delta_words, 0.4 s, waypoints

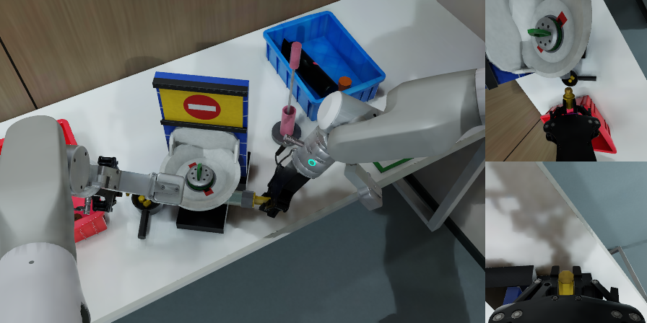R 49 773 441, -43 91 -1, -13 -7 -99, 15. L -214 727 442, 7 89 44, -8 45 -89, 15. Camera 830, 0 83 56, 100 0 0

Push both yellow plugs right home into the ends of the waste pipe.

R right 0 tipaway 0 close 15 L right 8 down 43 away 25 tipaway 7 cw 3 tipright 3 close 15
